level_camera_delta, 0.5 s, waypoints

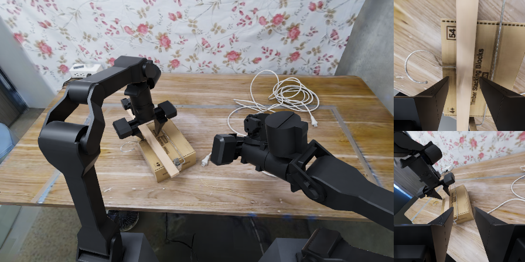R 66 416 364, -58 37 72, 80 44 42, 32. L -158 525 479, 0 100 0, 84 0 55, 46. Camera 627, -1 73 69, 100 1 0

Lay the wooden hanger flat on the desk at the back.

R500500500500500500500 L500519500500499500454
